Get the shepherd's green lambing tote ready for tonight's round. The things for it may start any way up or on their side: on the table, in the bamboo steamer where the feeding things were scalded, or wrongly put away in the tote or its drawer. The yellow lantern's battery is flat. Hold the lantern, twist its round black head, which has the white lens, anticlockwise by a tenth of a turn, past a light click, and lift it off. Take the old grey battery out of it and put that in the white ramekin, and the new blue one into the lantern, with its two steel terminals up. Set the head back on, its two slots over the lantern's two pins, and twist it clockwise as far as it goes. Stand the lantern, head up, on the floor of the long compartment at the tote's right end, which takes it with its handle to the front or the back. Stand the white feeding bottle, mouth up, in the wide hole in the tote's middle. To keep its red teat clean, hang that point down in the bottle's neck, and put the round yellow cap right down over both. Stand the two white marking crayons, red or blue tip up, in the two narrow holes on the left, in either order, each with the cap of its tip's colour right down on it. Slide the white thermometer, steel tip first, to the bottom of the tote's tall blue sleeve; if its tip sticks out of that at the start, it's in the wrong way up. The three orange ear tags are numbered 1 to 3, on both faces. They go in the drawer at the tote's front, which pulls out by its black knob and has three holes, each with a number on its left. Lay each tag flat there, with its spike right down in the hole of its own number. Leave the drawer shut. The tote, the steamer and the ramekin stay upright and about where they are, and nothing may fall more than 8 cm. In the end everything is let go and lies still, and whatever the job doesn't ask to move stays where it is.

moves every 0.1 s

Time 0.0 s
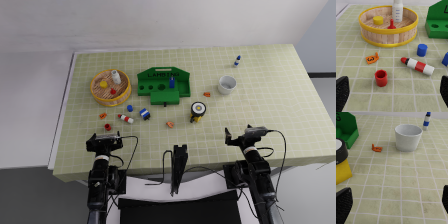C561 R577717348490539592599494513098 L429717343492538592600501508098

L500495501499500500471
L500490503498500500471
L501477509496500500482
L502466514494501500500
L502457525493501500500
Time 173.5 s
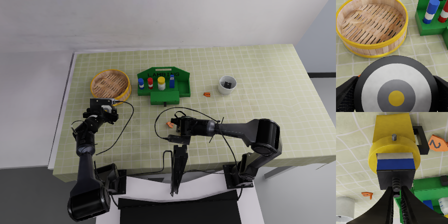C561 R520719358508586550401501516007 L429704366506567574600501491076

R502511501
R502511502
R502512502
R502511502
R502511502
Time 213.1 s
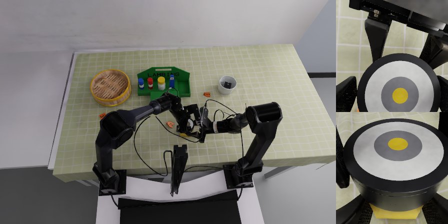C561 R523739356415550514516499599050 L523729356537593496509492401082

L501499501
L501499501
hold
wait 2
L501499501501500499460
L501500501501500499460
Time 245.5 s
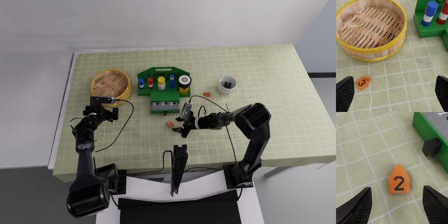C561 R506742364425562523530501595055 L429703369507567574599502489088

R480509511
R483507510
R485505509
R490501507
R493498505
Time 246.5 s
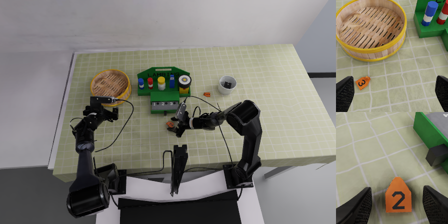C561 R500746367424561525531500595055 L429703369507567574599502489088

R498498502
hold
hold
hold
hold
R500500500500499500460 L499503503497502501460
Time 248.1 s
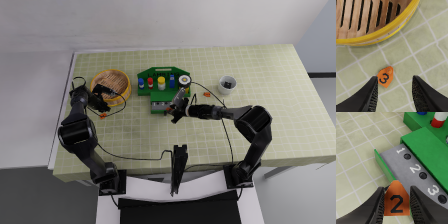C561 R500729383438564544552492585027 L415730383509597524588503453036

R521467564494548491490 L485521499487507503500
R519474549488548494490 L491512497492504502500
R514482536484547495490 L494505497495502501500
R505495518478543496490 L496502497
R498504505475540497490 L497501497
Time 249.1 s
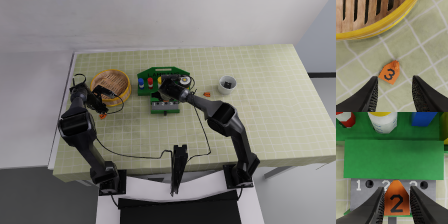C561 R494727395497593537600500507027 L412734382509599514586500449036

R501531492494505498490
R503521497498503499490
R503515498
R503508499
R503504499
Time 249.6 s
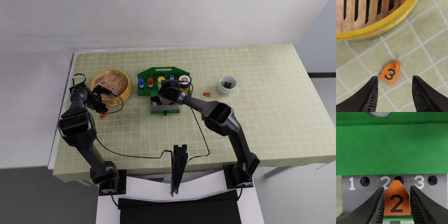C561 R494734394498594535600501504027 L412734382509599514586500449036

R504502499
R504502499
R504502499
R504501499
R504501500
R503501500
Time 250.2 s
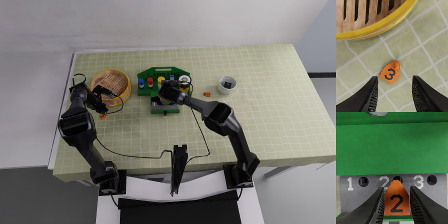C561 R494735393498594535600500504027 L412734382509599514586500449036

R502500500
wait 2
L501503500
R501500500 L502506500
R501499501 L502508501
R501500501 L503510500
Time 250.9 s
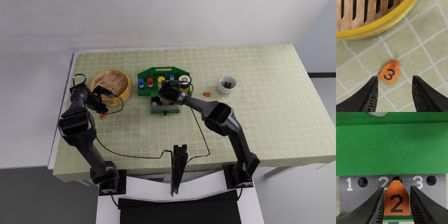C561 R495735394499594535600500504027 L412735382509599513586499449036

L502510501
L503510501
R501501500 L503510502
R500502500 L504510502
R500503500 L504510502
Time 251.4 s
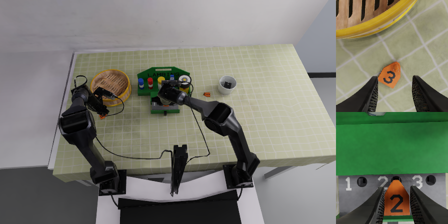C561 R495735393499594535600500504027 L412738382509599513586499449036

R501503500 L504510502
R501504500 L505510502
R500504500 L505510503
R499503501 L505511503
R498504501 L504511503
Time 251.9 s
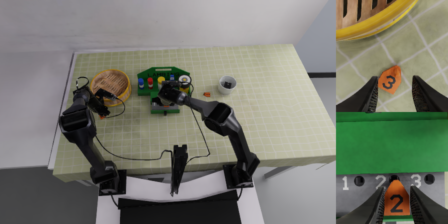C561 R495736393500594534600499504027 L412742382508599512586499449036

R498504501 L504510503
R498505499 L505510503
R497505498 L505510503
R498506498 L505510503
R498506499 L505508502
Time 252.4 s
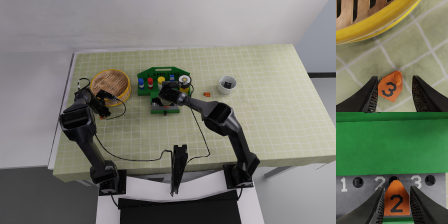C561 R496737393500594535600499503027 L412745383508599512586499449036

R498507500 L504505502
R498506499 L504503501
R499506499 L504502501
R499505499 L504502501
R499505499 L504502501
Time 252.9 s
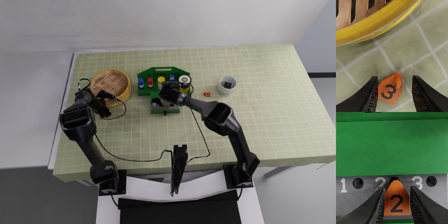C561 R495737393499594535600499504027 L413746383508599513586499449036

R499505499 L504501501
R499504499 L502500501
R499504499
R500502499
hold
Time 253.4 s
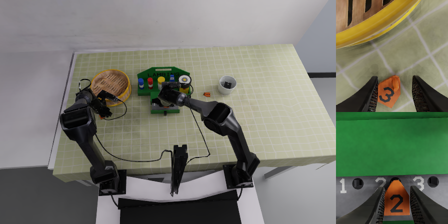C561 R495738394499594535600499504027 L413746383509599513586499449036

hold
hold
R500500499499500500524 L500500500501500500464
R500500499499500500524 L500500500501500500464
R500501499499500500520 L500500500501500500478
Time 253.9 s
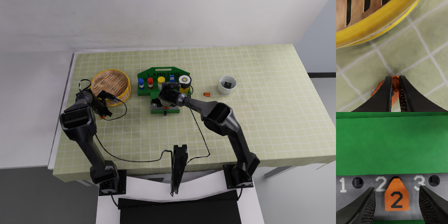C561 R495739393499594534600500504048 L413746383509599514586499449007

L500499500501500500494
L500499500500500500494
L499499500500500500494
hold
R499491498
R499484495
R499467488500500501500 L500491500
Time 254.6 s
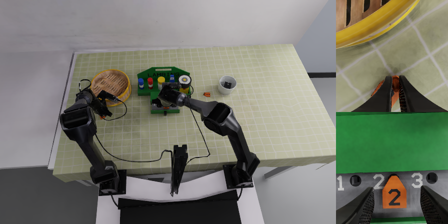C561 R496738392500594533600499503049 L413746383509599514586500448007

R497450483501500503500 L500482500
R490444471496504517500 L509467501501494496494
R485446463491509531500 L519455500500488492494
R483450460488514540500 L541459499498476482494
R483453463488517544500 L560467499496468474494
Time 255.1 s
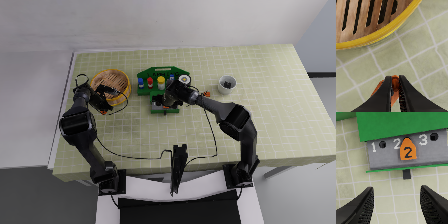C561 R492718378475594524596528492049 L420734384517597517592491462007

R488451471489521544500 L571474498493463469494
R491448476489524543500 L574477496490461466494
R499446483490527542500 L573476493487462466494
R505445487490528541500 L571474492484463465494
R515449494491530539500 L568470491482464465494
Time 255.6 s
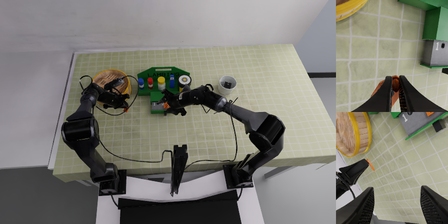C561 R492699368436573525559567455049 L448724385547585523584449516007

R521452498491531537500 L565468490479466465494
R525461502492529532500 L562465489477468464494
R526468504494526527500 L560463488475470464494
R521478506496519519500 L556461487472472464494
R517484506497514513500 L553459486471475464494
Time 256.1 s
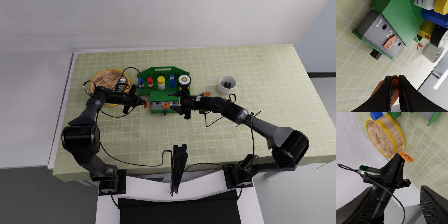C561 R500686367424551541513574434049 L471710382572563528535432565007

R510490506499509507500 L549458485469477464494
R506493504500505504500 L545457485468479464494
R504494504501503502500 L537461486471484468494
R503495503 L531465487474487472494
R503495503 L522474489481492479494
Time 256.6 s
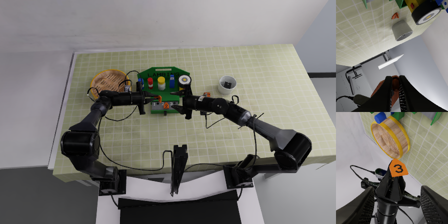C561 R501685368424548544507573432049 L486697379586540532487457589007

R503496503 L516480491486495485494
R502496503 L509488493492499491494
R502498503 L506493494496501495494
R501499502 L504495494498502498494
L504496495
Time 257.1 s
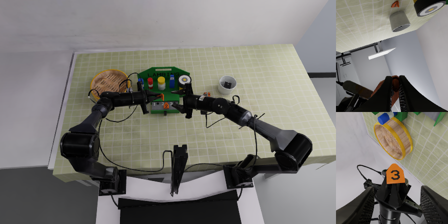C561 R502684368425547546506574433049 L488694378588535533479466591007

L504496495
L503497495
L503497496
L502497497
L501498498
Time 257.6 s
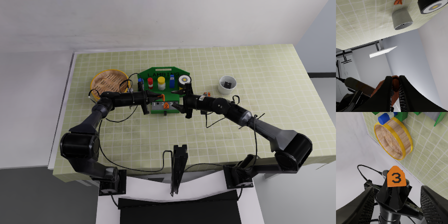C561 R502684368425547546506574433049 L489693377589534532480467592007

hold
hold
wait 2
R496502501
R492504502
R488506504501500500500
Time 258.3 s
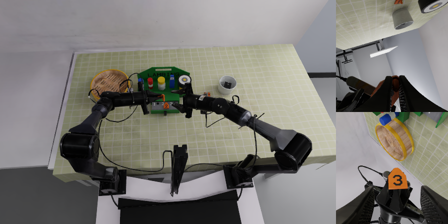C561 R502685369425547547506575434049 L489693377589534531480467592007

R485508505
R484508505501500501500
R485507505
R485507505
R486507505
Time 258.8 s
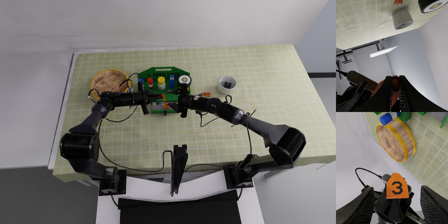C561 R497687371425546548505576435049 L489693377589534531480467592007

R486506505
R487506505
R488506504
R489506503
R491504502
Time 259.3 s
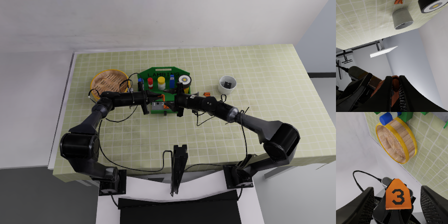C561 R494690374425546548505576435049 L489693377589534531480467592007

R493502500
R495501499
R496501498
R496502498
R496502498
R496502499
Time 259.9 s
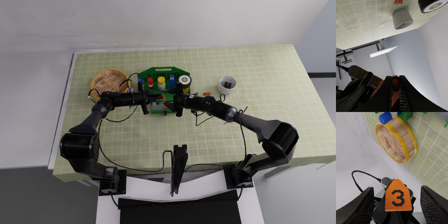C561 R493690374425546548505576435049 L489693377589534531480467592007

R498501499
hold
hold
hold
R500500500500500500460
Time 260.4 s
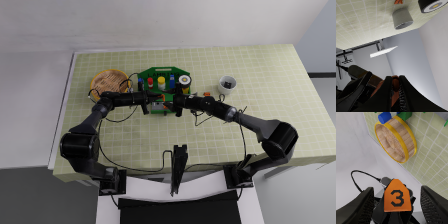C561 R492690374425546547505576435043 L489693377589534531480467592007

R500500500500500500460
R500500500500500500463
R500500500500500500473
R500500500500500500473
R500500500500500500473
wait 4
L500501500500500500514
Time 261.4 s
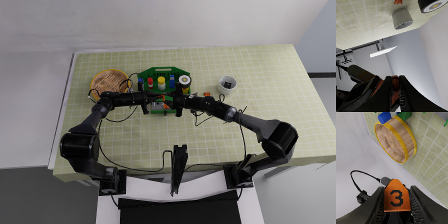C561 R492690374425546547505576435027 L489693377589534531480467592008

L500501500500500500511
L500501500500500500508
hold
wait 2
L492498498
L484495496
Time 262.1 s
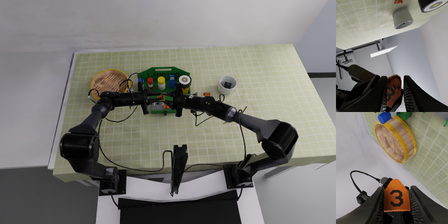C561 R492690374425546547505576435027 L489692377589534531480466592017

L467490490501500501500
L453487486501499502500
R499502504504500497490 L452501486512501513500
R498504508508500495490 L457515488523503524500
R498511519518500486490 L462526491531506533500
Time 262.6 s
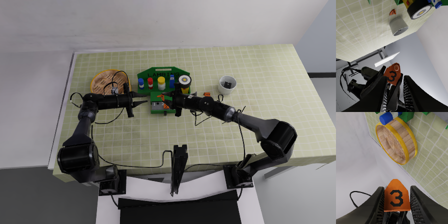C561 R492691375426546549507578438027 L473690372584541535489449585017

R499517527527500477490 L463530495534507537500
R500519529529500474490 L461529499534507539500
R503516523524500475490 L471520502523504528500
R505519524525500471490 L470518503522505528500
R509524524525500464490 L466517502524506532500
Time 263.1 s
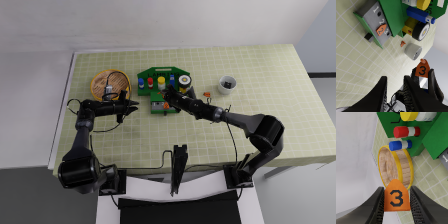C561 R491700385441548566536588469027 L462698369567559545527424560017

R512529525527499457490 L460519502529509539500
R516531521525498452490 L455517502529511542500
R519531517523498451490 L454514502528512544500
R522530512519497450490 L453510502526513545500
R524529508516497449490 L453507502525514545500
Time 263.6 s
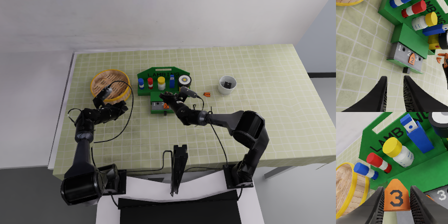C561 R497714392471552581584554496027 L447704368540570559576439522017

R525528504512497449490 L453504501522514546500
R526528501510498450490 L454500501521514546500
R521530500506498462490 L459497501518512542500
R515532500504499474490 L464496501515510537500
R509530500502499487490 L473496501510506527500
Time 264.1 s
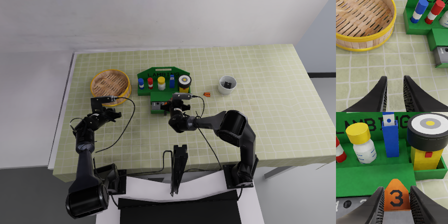C561 R505727392496552586600503503027 L434704366514569571599488492017

R505528500502499493490 L479496501507503519500
R503520500502499497490 L486497502505500511500
R502514500 L490497502503499506500
R502507500 L492498503502498503500
R502503500 L493498503502497501500
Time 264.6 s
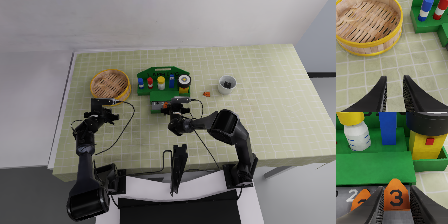C561 R506734392498551586600500503027 L431704366509568572599500488017

R502501500 L494498503502498501500
R502500500 L493498503502497501500
R502500500 L495498502
R502500500 L497499502
hold
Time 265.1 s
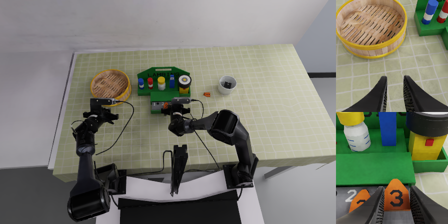C561 R506734393498550586600499503027 L429703367506567574599501490017

hold
hold
hold
R500500499
hold
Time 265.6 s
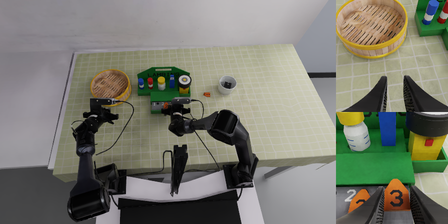C561 R507734392498550587600499504027 L429703367506567574600501491017

R500501499
R500502499
R500502500
R500503500
R500503500
R500504500
R500504500
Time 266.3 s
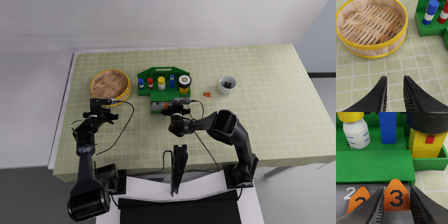C561 R507735392498550587600499504027 L429703367506567574600501491017

R500504500
R500505498
R500506497
R500506498
R500507499
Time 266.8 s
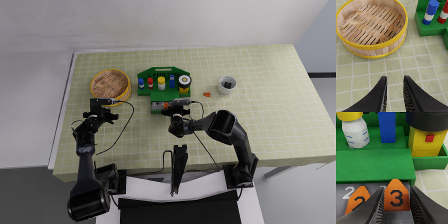C561 R507736392498549587600499503027 L429703367506567574600501491017

R500507499
R500506499
R500505499
R500505499
R500505499
R500505499
R500504499
R500504499
R500503499
R500503498
R500503498
R500503499
R500503499
R500503499
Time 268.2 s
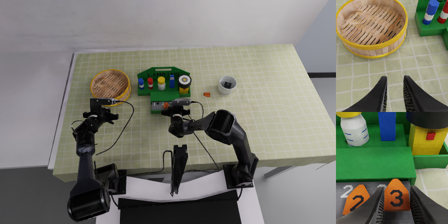C561 R507738393498549587600499503027 L429703367506567574600501491017

hold
R500500500
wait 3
R500500500500500500514
R500500500500500500512
R500500500500500500510
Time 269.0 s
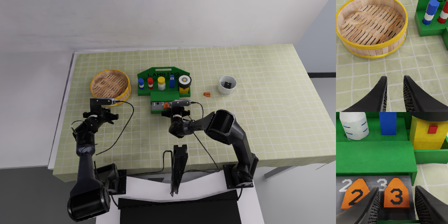C561 R507739392497551586600498504037 L429703367506567574600501491017

R501495503
R501494503
R501495503
R500489497
R500483491
R499467480502499501500
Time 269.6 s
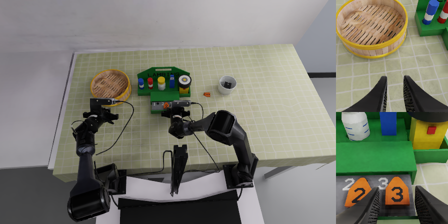C561 R506737390497551586600499504037 L429703367506567574600501491017

R498454471501497502500
R485440479500486512500
R472431489499475521500
R464443507497468521500
R461456519495465517500
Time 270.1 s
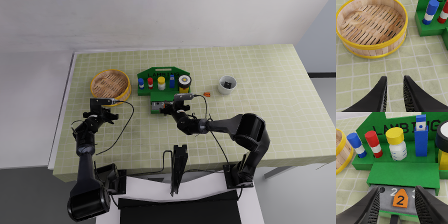C561 R498715385465550579594520528037 L429703367506567574600501491017

R475479526491467507500
R488490528489469500500
R515503527486474491500
R536513526485478485500
R561524521481485478500
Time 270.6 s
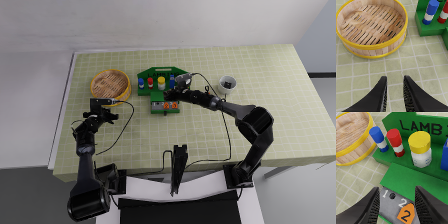C561 R499714396443564551579527555037 L429703367506567574600501491017

R578528517479490473500
R585527513480496473500
R588525512481500473500
R584527520482503474500
R580530528482505475500
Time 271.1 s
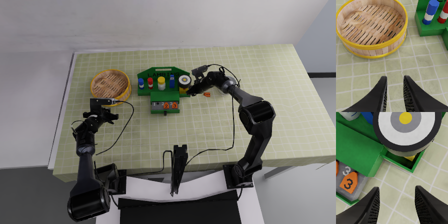C561 R532725404469591528584512552037 L429703367506567574600501491017

R570528529485506478500
R561526525487506481500
R544517517491505487500
R531510511494504491500
R518503506497502495500
